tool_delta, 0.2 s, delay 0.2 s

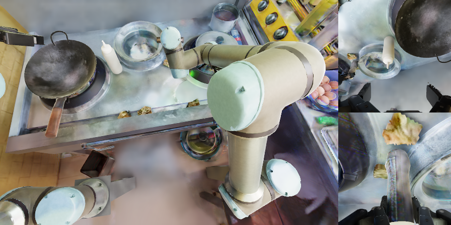R 8 642 668, 0 71 70, -100 0 0, 41. L -419 347 375, 23 74 63, -94 0 34, 88. Camera 774, 0 94 35, 100 0 0

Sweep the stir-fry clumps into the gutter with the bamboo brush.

R519509496500500500460 L500500500
